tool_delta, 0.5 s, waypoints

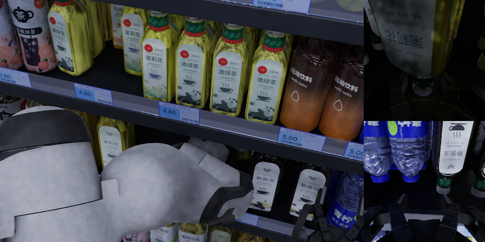R 281 654 473, 35 -24 91, -93 0 36, 56. L 142 646 781, 51 -38 77, -83 2 56, 56. Camera 809, 0 70 72, 100 0 0

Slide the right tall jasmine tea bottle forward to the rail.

R500500500500500500501 L503498503500500501444
